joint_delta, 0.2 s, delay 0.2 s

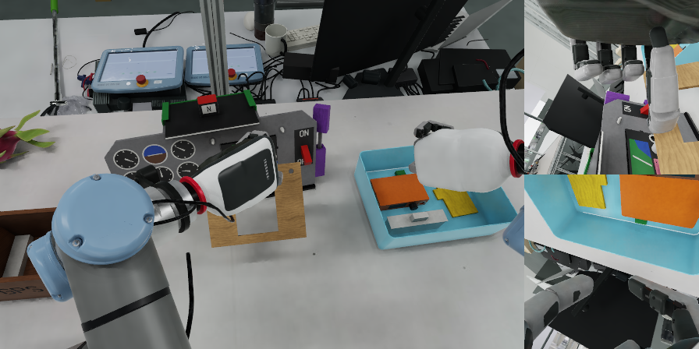R joints 60 -74 117 -225 -118 166, 612 -443 199, 62 -30 -72, 2 93 -37, 36, tips -6 79 237, -4 136 227, -24 81 150, -42 83 144, -64 89 139. L joints -28 -147 -104 50 79 173, 578 -49 227, 66 -1 -75, 4 -100 5, 27, tips 6 91 230, 2 140 223, 19 91 151, 38 92 152, 53 88 141. Camera 216 -44 794, 53 -4 -85, -6 -100 1

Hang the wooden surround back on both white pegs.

R500500500500500500509t500500500i500499500 L507505513463473535473t500500500i500500500m500500500
